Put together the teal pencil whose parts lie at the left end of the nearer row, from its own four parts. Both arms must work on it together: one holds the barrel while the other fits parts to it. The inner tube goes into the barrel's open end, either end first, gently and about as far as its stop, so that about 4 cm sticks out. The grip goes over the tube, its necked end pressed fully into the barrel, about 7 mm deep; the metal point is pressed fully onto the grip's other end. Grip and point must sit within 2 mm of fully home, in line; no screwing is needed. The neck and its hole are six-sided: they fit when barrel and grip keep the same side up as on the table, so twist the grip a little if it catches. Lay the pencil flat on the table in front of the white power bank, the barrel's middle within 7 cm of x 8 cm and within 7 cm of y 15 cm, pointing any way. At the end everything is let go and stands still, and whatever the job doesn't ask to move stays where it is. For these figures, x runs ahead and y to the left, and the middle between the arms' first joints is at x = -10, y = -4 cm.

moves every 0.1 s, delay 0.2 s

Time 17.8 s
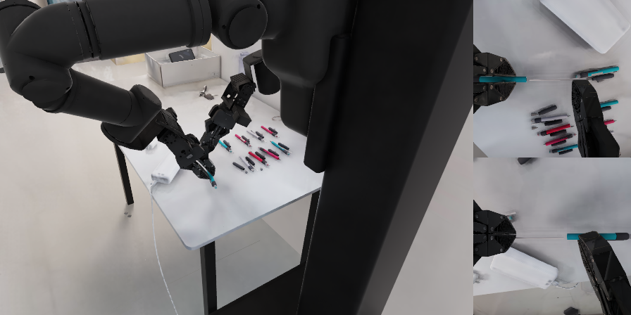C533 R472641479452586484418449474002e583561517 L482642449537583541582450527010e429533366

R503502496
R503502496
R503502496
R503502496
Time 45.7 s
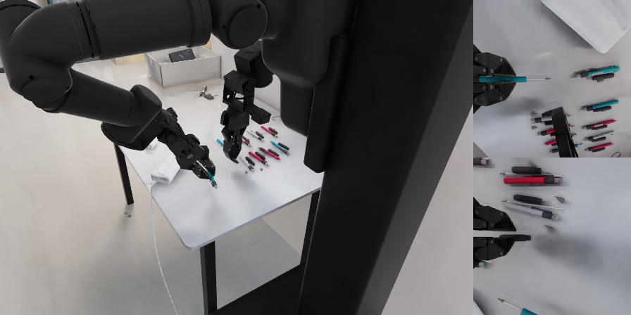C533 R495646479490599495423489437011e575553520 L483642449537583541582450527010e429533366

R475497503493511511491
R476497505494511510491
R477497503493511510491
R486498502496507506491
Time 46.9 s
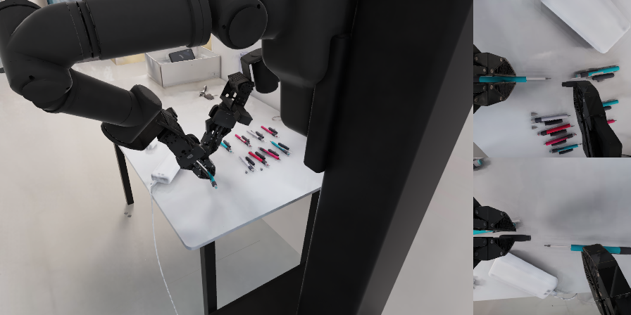C533 R474643481457589484417454469011e583562516 L483642449537583541582450527010e429533366

R498499492499502502491
R497499493499502502491
R498499494
R499499498
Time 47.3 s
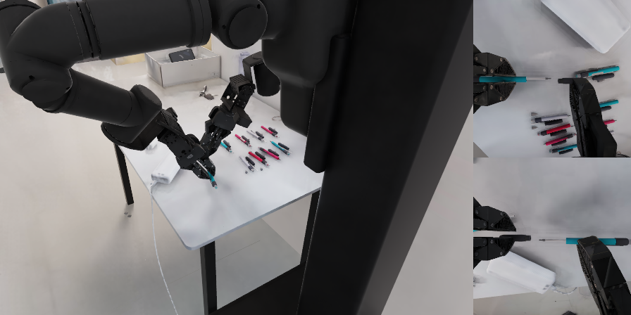C533 R473643478454587484417451472011e584564515 L483642449537583541582450527010e429533366

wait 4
R500498495506500503491
R501496492513500505491
R506498484513499503491
R506499486510499502491
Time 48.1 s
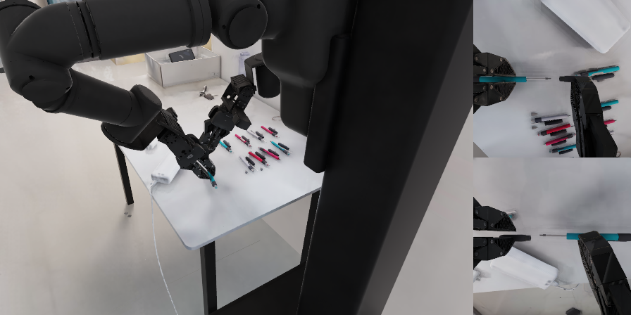C533 R472641478449586493419450469011e584566514 L483642449537583541582450527010e429533366

R503500489505499502491
R503502492
R503502493
R502502495
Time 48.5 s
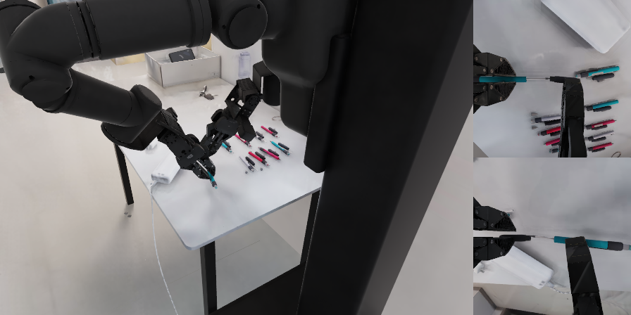C533 R473640474447585501421450464011e584568513 L483642449537583541582450527010e429533366

R502503497
R502503498
R501503498
R501504498
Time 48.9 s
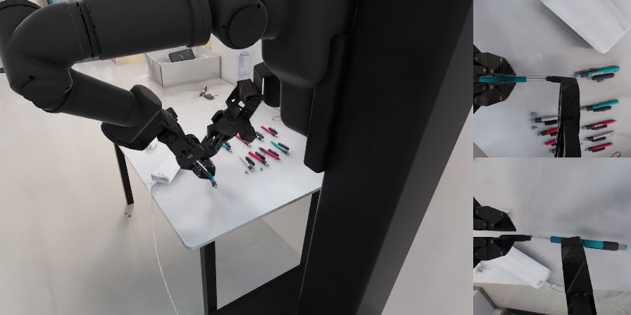C533 R474641473446584501421450464011e584568512 L483642449537583541582450527010e429533366

R501504498
R502503498498499498491
R502503498496499498491
R501503499492500497491
R501504498488500496491
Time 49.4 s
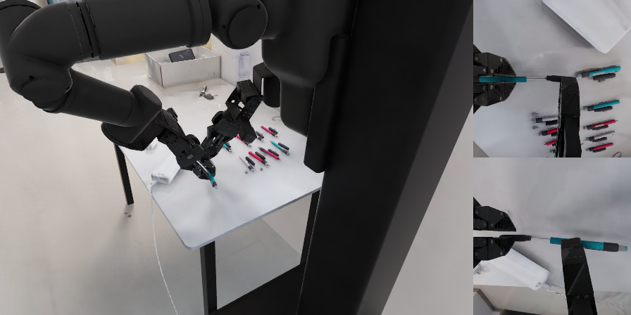C533 R474641473447585499421451464011e584568512 L483642449537583541582450527010e429533366

R500502499492499497491 L499499502
L499499502
hold
R501500498
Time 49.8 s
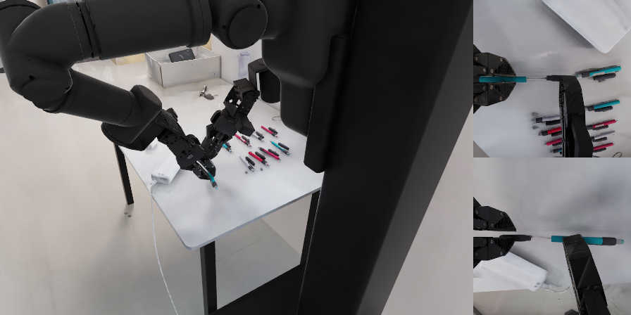C533 R474643473451586490419450470011e584567513 L483642449537583541582450527010e429533366

R501500498
R501500498
R501500498
R501500498
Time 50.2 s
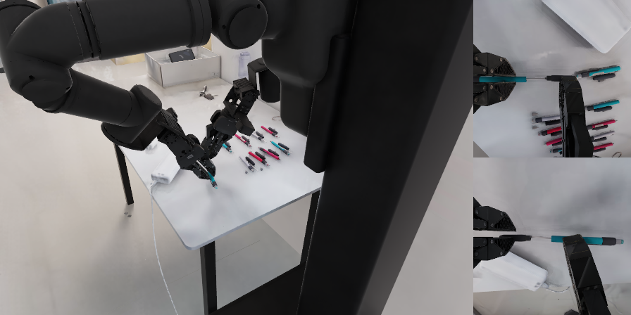C533 R474642473451587490419450470011e584567513 L483642449537583541582450527010e429533366

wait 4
R499501502497500499491
R498501505494500498491
R498501507495500499491
R497500510
R497501511
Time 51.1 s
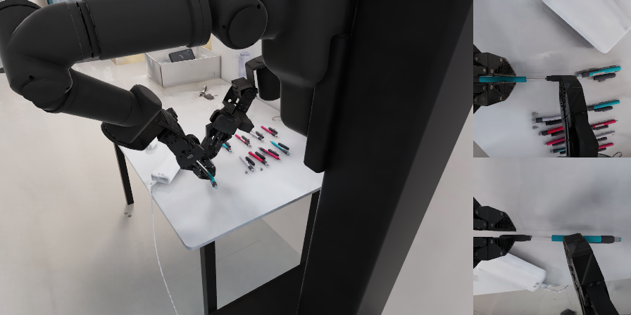C533 R474643473453587484418450472011e584566514 L483642449537583541582450527010e429533366

R496501512
R496500513 L501501497
R496499511 L502502496
R496499509 L502501497
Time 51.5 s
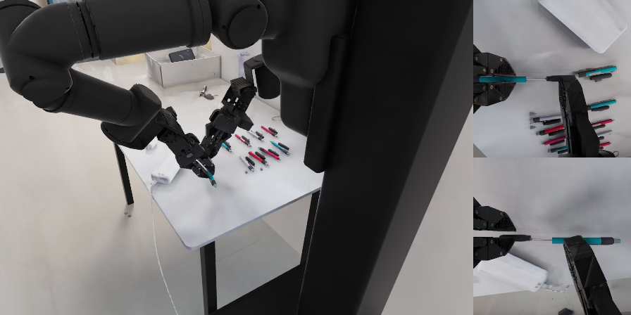C533 R474643475453587482418450472011e584565514 L482641450536583542582450527010e429533366

R497499507 L502501497
R497499507 L502501497
R498499506 L501501498
R499500504 L501501498
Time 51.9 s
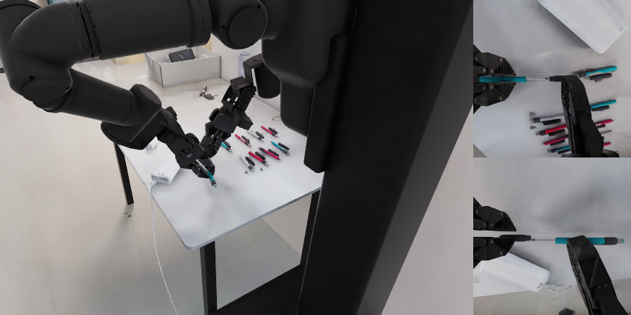C533 R473643476453587482418450473011e584565515 L482641450536583542583450527010e429533366

R499500502
hold
hold
hold
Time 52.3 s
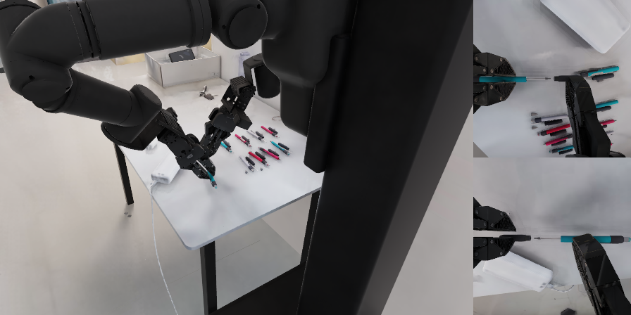C533 R473643477453587483418450473011e584565515 L483642449537583541582450527010e429533366

hold
R501497497507501502491
R502494494514501504491
R507496483512499504491
R507499483509499503491
R505501488506499501491
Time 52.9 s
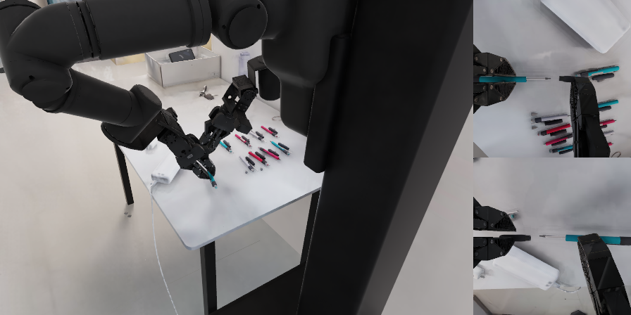C533 R472641478448586496420450468011e584566514 L483642449537583541582450527010e429533366

R504502489
R504501492
R504502493
R503504494
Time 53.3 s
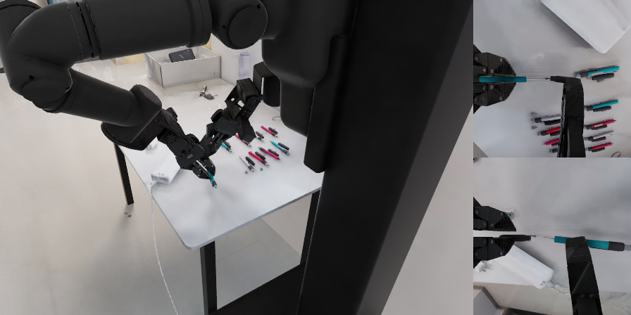C533 R473640475446584503421451463011e584568513 L483642449537583541582450527010e429533366

R502504496
R502504497
R502504498
R502504498
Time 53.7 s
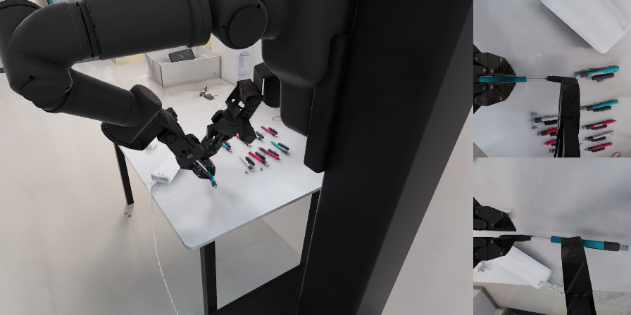C533 R473640473446584502421451463011e584568512 L483642449537583541582450527010e429533366

R502504497497500499491
R502504496495500498491
R502504498491500497491
R502504498488499496491
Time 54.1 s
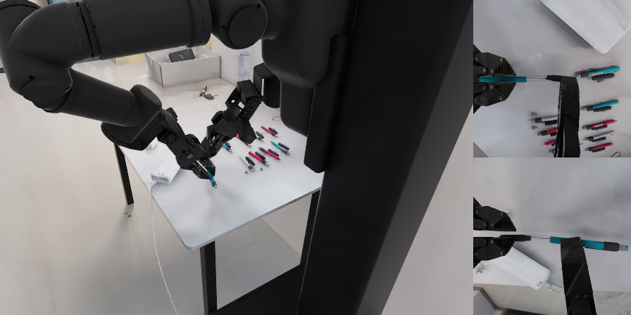C533 R473641473447585500421451464011e584568512 L483642449537583541582450527010e429533366

R502502500493499497491 L499499502
L499499502
R502501498
R502501498
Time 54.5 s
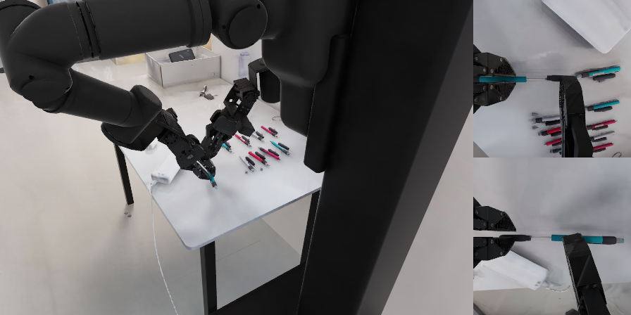C533 R474642473450586491419450470011e584567513 L483642449537583541582450527010e429533366

R502501498
R502501499
R502501499
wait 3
R499501502496500499491
R498502505494500498491
R497501508495500499491
